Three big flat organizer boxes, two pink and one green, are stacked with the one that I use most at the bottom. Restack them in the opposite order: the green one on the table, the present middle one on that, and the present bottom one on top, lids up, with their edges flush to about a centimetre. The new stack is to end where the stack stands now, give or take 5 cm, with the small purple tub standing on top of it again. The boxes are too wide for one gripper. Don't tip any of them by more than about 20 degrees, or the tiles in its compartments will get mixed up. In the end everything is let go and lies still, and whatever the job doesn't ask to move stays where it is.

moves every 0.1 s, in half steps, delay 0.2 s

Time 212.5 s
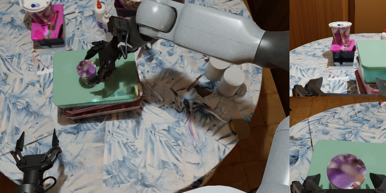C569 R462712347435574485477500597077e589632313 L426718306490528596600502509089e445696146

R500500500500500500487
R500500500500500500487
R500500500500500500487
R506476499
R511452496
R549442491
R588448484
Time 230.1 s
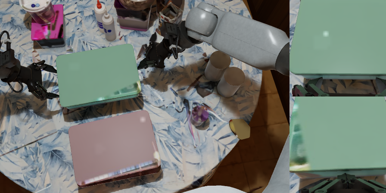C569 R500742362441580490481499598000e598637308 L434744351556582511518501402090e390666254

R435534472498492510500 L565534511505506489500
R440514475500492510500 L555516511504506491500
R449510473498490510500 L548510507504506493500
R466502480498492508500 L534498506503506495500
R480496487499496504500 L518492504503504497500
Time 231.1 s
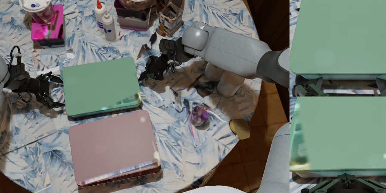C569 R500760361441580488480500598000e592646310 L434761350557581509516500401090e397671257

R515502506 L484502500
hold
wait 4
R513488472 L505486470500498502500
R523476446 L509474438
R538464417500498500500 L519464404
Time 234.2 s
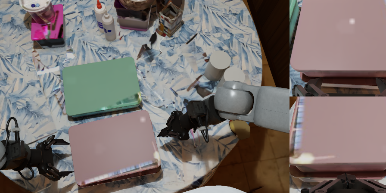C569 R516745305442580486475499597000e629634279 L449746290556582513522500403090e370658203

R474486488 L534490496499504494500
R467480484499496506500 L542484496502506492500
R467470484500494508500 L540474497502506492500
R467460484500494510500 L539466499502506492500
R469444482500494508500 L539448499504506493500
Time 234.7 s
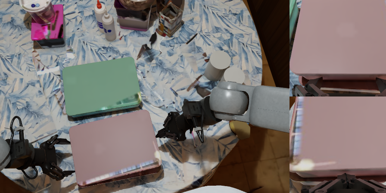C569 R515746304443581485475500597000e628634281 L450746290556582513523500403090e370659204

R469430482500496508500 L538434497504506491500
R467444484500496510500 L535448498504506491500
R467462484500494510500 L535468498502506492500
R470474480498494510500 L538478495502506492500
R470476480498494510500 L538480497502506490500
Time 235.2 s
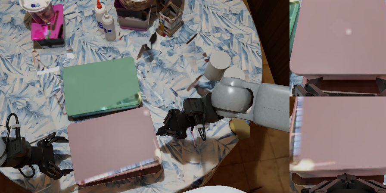C569 R515739305443581486475500597000e630633278 L450740291556582513523500403090e369657203

R469476482498494508500 L538480497502506490500
R469476482498496508500 L538480497502506490500
R469476482500496508500 L537480499502506490500
R467476482500494510500 L535482498504506493500
R470476480498494510500 L538480497504508493500
R470476480498494510500 L538480497502508490500
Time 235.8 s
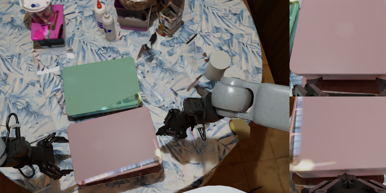C569 R515739305443581486475500597000e630633278 L451739290556582513523499403090e369657204

R462476495498494510500 L536480513502508490500
R456474512500496510500 L536480531502508490500
R447472543500496510500 L526480562504508491500
R438470561500496510500 L519480583504508491500
R429468584502494511500 L512478606504508491500
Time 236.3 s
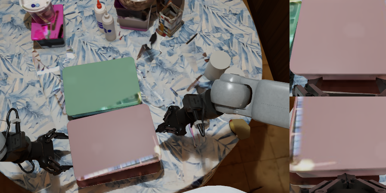C569 R514739308443581486476501597000e628633281 L450740295556582512522499403090e370659208

R423466591502494511500 L510478613504510493500
R420466596502496511500 L511478620506508493500
R418466594501496513500 L511480618504508491500
R417466591499494512500 L511482618502510490500
R413466590499494512500 L513482618502508492500
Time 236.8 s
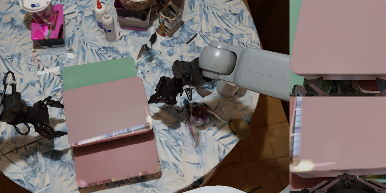C569 R508739331443581487479500598000e618633293 L444739319556582512520500402090e375664225

R412474584501496513500 L515488610504508493500
R413482574501496513500 L519494603504508491500
R420492541499494512500 L529506567502506490500
R426498515499494512500 L538514540502506492500
R439502490497492512500 L538516515501506494500
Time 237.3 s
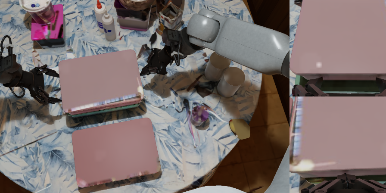C569 R502741359442581489481500598000e601635306 L436741348557581511518501402090e388665250

R451504482498492510500 L536512504501506494500
R465496483498494508500 L526504502501506496500
R480492489499498504500 L514496501500504498500
R494496492 L502498499500502498500e494486501
R505500495500498502500 L493500496500502500500e490484500
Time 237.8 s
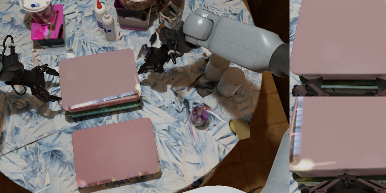C569 R500746361442581488480500598000e597638309 L435746350556582510518500402090e391666255

R520500501 L473500494
R537500507 L459500492
R531502509 L466502494
R515502506 L488502497
hold
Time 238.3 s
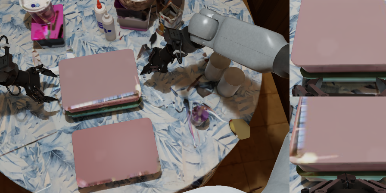C569 R504745361441580487479500598000e599638308 L430746349557582510517500401090e390664254

hold
R511502472 L504502468
R524504442 L507506438
R540510409 L512510404
R546510394 L524508389
R546510384 L530508382
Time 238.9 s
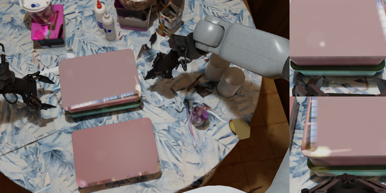C569 R507746354441580488479499598000e605637304 L429747341556582510518500402090e385664246

R544508383 L532508382
R542508383 L532506382
R540508382498504500500 L532506382
R538510384 L534508385
R537510386 L533508387
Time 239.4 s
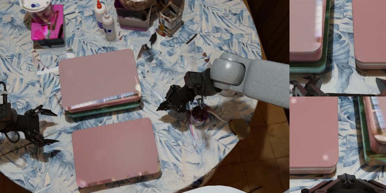C569 R517749326441580488479499598000e622635288 L434750312556582510518500402090e373662221

R530508410 L528506410
R522506433 L520506433e495492452
R512502468 L512502468e500500473
R507502487 L502500490
hold
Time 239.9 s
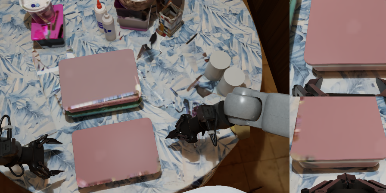C569 R524750304441580488480500598000e632634274 L440751290557582509516499401090e370658205

hold
hold
R486520497 L512518501
R472540495500498500500 L525538498
R466546488 L534546494500498500500
R468544488498494500500 L529548490
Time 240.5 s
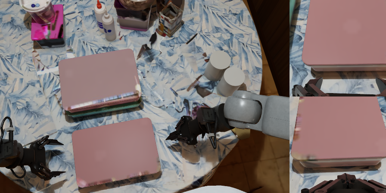C569 R523753304441580489481499598000e631635275 L442753291557582510517501401090e370659205

R468528486 L530530495
R469514491 L529514499
R470498489499498504500 L531500501499500496500
R470488489501498506500 L534494496499502494500
R469482491501496506500 L540488495500504492500
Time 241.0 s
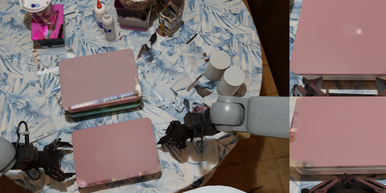C569 R516760302442580487479500598000e625638285 L449760290556582511518501402090e372663207

R460474486500494508500 L550482497500506490500
R460466486500494508500 L549474499502506490500
R460456486500494508500 L547464501502506490500
R460438486500494510500 L546446499502506490500
R460424486499496512500 L543430500502506490500
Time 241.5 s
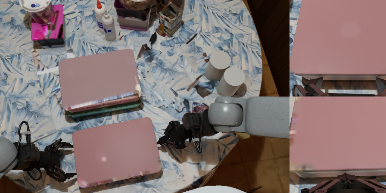C569 R516760302443581488479500598000e625638285 L449760290556582510519500402090e372664208

R462440487499496512500 L545446500505506489500
R462458487500496510500 L545466500505506489500e504508499
R461468482500494510500 L546476497502506490500
R461470482500494510500 L544478498502506490500
R461470484500494510500 L546478499502506490500
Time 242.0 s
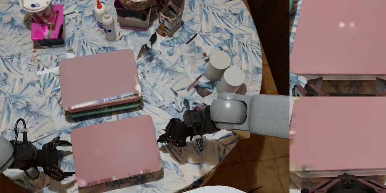C569 R516754302443581488479500598000e627636282 L449754290556582511519500402090e371662206

R461470484500494510500 L545478500502506490500
R461470482500494510500 L543478500502508490500
R461470482500494510500 L546478499502508490500
R461470482500494510500 L546478499502506490500
R461454482497494512500 L548462499503506488500
R461436481497494512500 L548444497503508488500
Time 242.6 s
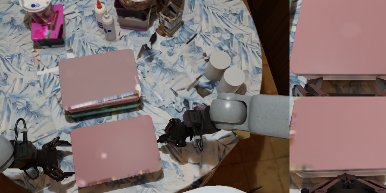C569 R516754302443581488479500598000e627636281 L449754290556582510519499402090e371662206

R461406482500494510500 L546412499505508489500
R463384483500494510500 L544390496504506491500
R462368497501496513500 L537376511504506491500
R461362509502496511500 L531372524504508491500
R448386547502494511500 L522398563504508491500
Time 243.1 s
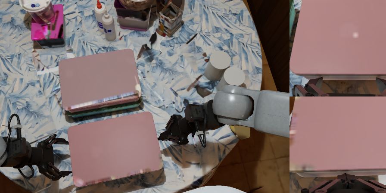C569 R516740302443581487479501598000e630633277 L450740290556582510519499402090e370658206

R439414576501494513500 L514428590504508493500
R436446596502494511500 L511458610504506493500
R430460596502492511500 L509472611504506493500
R425466597502492509500 L508482613504506491500e534528599
R424466595502492511500 L510484613502508490500e538520601
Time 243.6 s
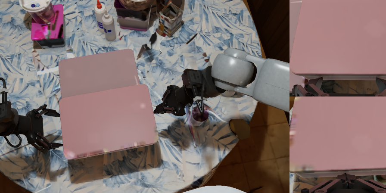C569 R512725318442581488480501598000e628630280 L446725307556582510518500402090e371658216

R422466596502492511500 L510482615502506492500
R420468596502494511500 L512480616502506492500
R416474585499492512500 L513490608502506492500
R418482577499492512500 L517496601502506492500
R426494544500492510500 L527506568502506492500
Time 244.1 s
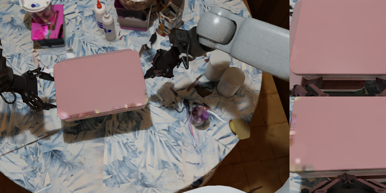C569 R505724350442581489481500598000e612629299 L438725339557582511517501402090e380661241

R431500514500492510500 L536512539502506492500e527490543
R443502490498492510500 L536518513502506492500e513490524
R457504484498494510500 L536512502501506494500
R469496484498494508500 L527500500501504496500
R482492490499496504500 L515494499501504496500
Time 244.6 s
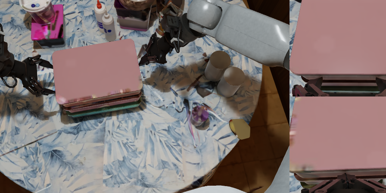C569 R501731361442581489481500598000e602632306 L434731350556582510518500402090e387659253

R494496492 L505498497500502498500
R505500497500498502500 L493502496498500500500e493482503
R522500501 L477500494e490478500
R537498507 L459500492
R531500509 L466502494
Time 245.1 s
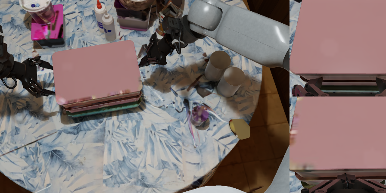C569 R501731361441580487479500598000e602632306 L433732350557581510517500401090e386658253

R513498507 L488502497
hold
hold
R530496493500500500540 L494496492
R561494486500500502540 L485492484
R595496473500502502540 L472488479
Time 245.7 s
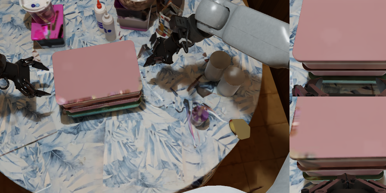C569 R506731361441580487479500598004e605632304 L428732349557582510517500402090e385656252

R613496459501502504540 L469486476
R614498445499502504540 L465482473
R611500438499502504536 L462478470e472470469
R604500434499502504521 L458476469e472466469
R606502433499502504509 L455482467
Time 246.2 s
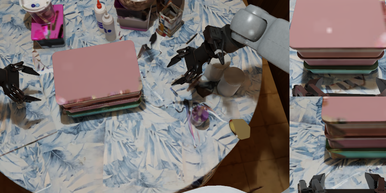C569 R527730353440579487479500598067e619631292 L422729344557582509517499402090e381655247

R605502430 L462484468
R604504432499504504500 L466484471
R593524438499504506500 L473484477
R585548444499502506500 L476486480
R554560463 L482488488e489474487
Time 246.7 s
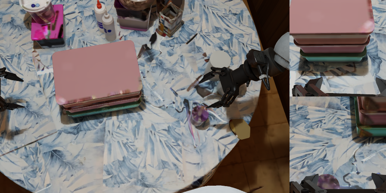C569 R554732334436576486478499597088e635632269 L411724335557582510517500402090e375649239

R528560486 L486492490e492472492
R505534495 L489500493
R501512496 L497502497
hold
hold
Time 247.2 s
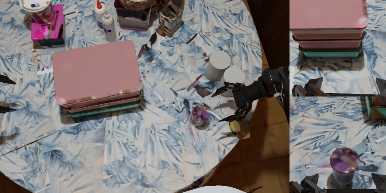C569 R564742327435575486478499598088e636633264 L407722333557582510517500402090e373645236

R484514498
R470530497
R456550487
R445560483
R451554480496498501491
R459542482496498501492
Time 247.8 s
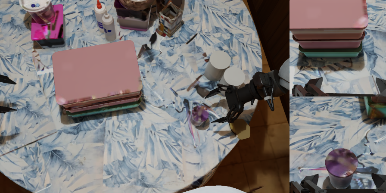C569 R558749328435575488480498598088e634633269 L407722333557582510517500402090e373645237

R480524491498498500460
R491510494500498500461
R498502500500500500472
R500502498500500500487
R500502500500500500487
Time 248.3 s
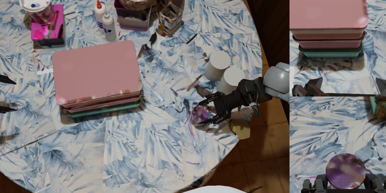C569 R552756325435574486479499598056e631635275 L407722333557582510517500402090e373645237

R500502498500500500487
R500474498
R500446500
R480402514
R462374522
R431372533
R411384538
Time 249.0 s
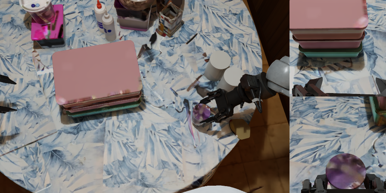C569 R550744324436575485479502598056e634633271 L407722333557582510517500402090e373645237

R397394537
R393398536
R391402536503494503490
R389404533502494500490
R383418536
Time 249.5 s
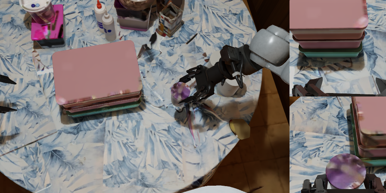C569 R529719333435575486480501598056e631630275 L407722333557582510517500402090e373645237

R373432540
R369460543
R363478541
R361492539
R361496539
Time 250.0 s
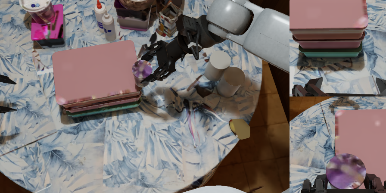C569 R500704343435575486479500598056e616625294 L407722333557582510517500402090e373645237

R364508537
R368520536
R411540520
R451550507
R483538502
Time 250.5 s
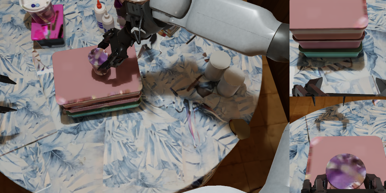C569 R469706353435575486478500598056e592626312 L407722333557582510517500402090e373645237

R493520503
R496506501501498502533
R498504500502498500533
R500502500500500500526
R500500502500500500508
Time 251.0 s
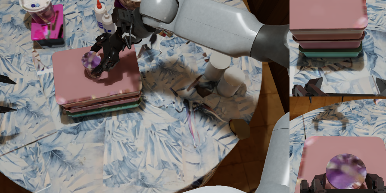C569 R464713354435574485477499597072e586629314 L407722333557582510517500402090e373645237

hold
hold
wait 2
R512486503
R524472504
R544448513
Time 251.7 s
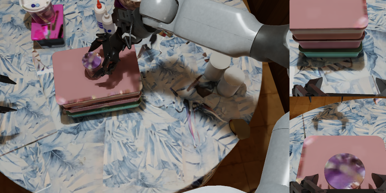C569 R464713354435575485477499597088e586629314 L407722333557582510517500402090e373645237

R560434516
R565426522
R565428522
R549444518
R538458515
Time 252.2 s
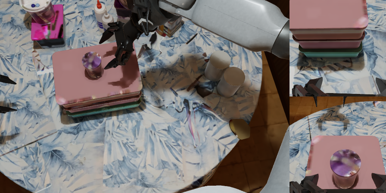C569 R475701355435575484476500597088e594624310 L407722333557582510517500402090e373645237

R519478507
R509492504
hold
hold
hold
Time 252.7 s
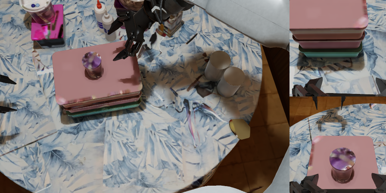C569 R482692358435574485477499597088e599621308 L407722333557582510517500402090e373645237

hold
hold
hold
hold
hold
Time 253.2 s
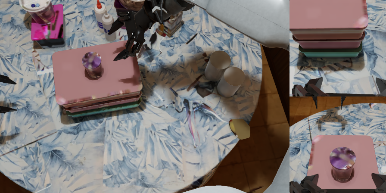C569 R482693358435574485477499597088e599621307 L407722333557582510517500402090e373645237

hold
hold
hold
hold
hold
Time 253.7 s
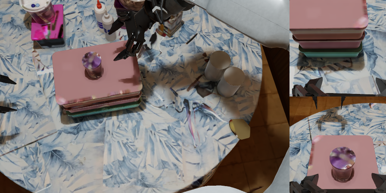C569 R482693358435574485477499597088e599621307 L407722333557582510517500402090e373645237

done
